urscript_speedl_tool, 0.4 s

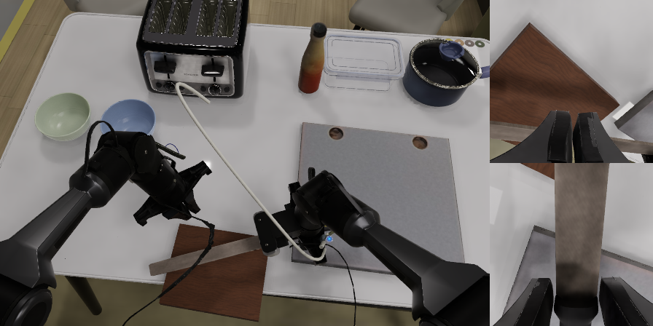R 114 775 284, 1 99 11, -28 -11 96, 30. L -104 722 307, 31 95 -1, 78 -25 57, 0. Camera 866, 0 87 49, 100 0 0

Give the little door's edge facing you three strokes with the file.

speedl(in_tool([-0.029, 0.025, 0.027, 0.00, -0.06, 1.14]), a=5) # right
rq_move(255) # right
speedl(in_tool([-0.020, 0.035, -0.029, -0.09, 0.06, 0.21]), a=5) # left
rq_move(255) # left
